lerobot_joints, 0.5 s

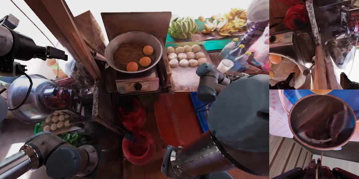R joints 71 -76 128 -137 -155 80, 373 -548 152, -34 -85 -41, 93 -25 -26, 6. L joints 71 -127 112 -103 -82 -16, 373 355 427, 50 -3 -87, 1 100 -3, 88. Camera 85 -12 759, 46 10 -88, 11 -99 -5
{"right_j1.pos": 70.9, "right_j2.pos": -76.1, "right_j3.pos": 128.2, "right_j4.pos": -136.7, "right_j5.pos": -155.0, "right_j6.pos": 80.3, "right_grip.pos": 7, "left_j1.pos": 71.2, "left_j2.pos": -126.8, "left_j3.pos": 111.6, "left_j4.pos": -103.0, "left_j5.pos": -82.3, "left_j6.pos": -16.4, "left_grip.pos": 100}

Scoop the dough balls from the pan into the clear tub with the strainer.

{"right_j1.pos": 69.7, "right_j2.pos": -83.1, "right_j3.pos": 125.3, "right_j4.pos": -129.6, "right_j5.pos": -150.3, "right_j6.pos": 77.0, "right_grip.pos": 0, "left_j1.pos": 71.2, "left_j2.pos": -126.8, "left_j3.pos": 111.6, "left_j4.pos": -103.0, "left_j5.pos": -82.3, "left_j6.pos": -16.4, "left_grip.pos": 100}
